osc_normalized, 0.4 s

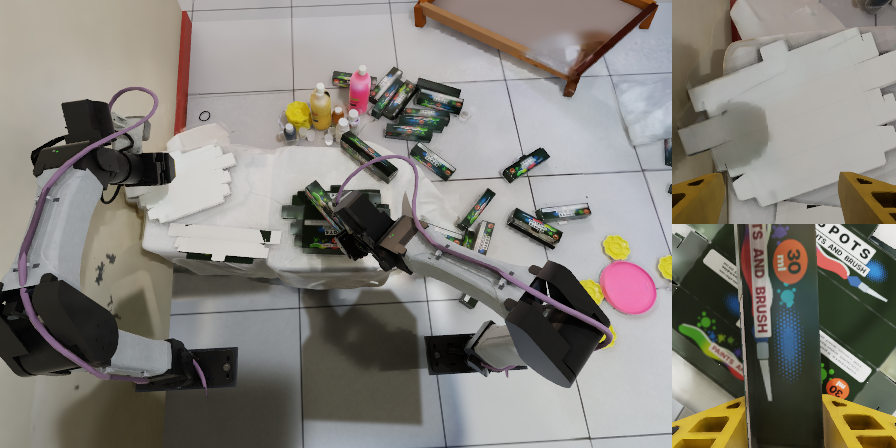R 265 -57 50, 35 27 -90, 56 -83 -3, 32. L 401 358 141, 41 0 -91, 0 -100 0, 59. Camera 33 -8 846, 31 -2 -95, -5 -100 0

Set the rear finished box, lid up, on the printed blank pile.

[-0.005, -0.002, -0.066, -0.001, 0.000, -0.003, 0.38, 0.000, 0.000, 0.000, 0.000, 0.000, 0.000, -0.26]
